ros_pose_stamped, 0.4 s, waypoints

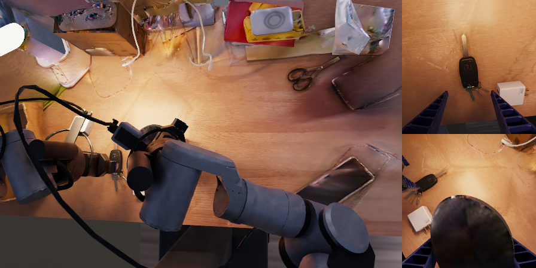R 325 22 148, 25 42 -87, 85 -52 -1, 78. L 272 195 76, 3 -4 -100, -9 -99 4, 67. Camera 302 -195 849, 6 17 -98, 2 -99 -17
right_pose: {position: {x: 0.3248, y: 0.0220, z: 0.1478}, orientation: {x: -0.844, y: -0.472, z: -0.220, w: 0.127}}
right_gripper: {position: 0.0777}
left_pose: {position: {x: 0.2718, y: 0.1947, z: 0.0758}, orientation: {x: 0.999, y: -0.046, z: 0.014, w: 0.019}}
left_gripper: {position: 0.0674}

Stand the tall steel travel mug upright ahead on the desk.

right_pose: {position: {x: 0.3208, y: 0.0432, z: 0.1392}, orientation: {x: -0.837, y: -0.483, z: -0.224, w: 0.129}}
right_gripper: {position: 0.0622}
left_pose: {position: {x: 0.2733, y: 0.1941, z: 0.0784}, orientation: {x: 1.000, y: -0.017, z: 0.007, w: 0.008}}
left_gripper: {position: 0.0681}
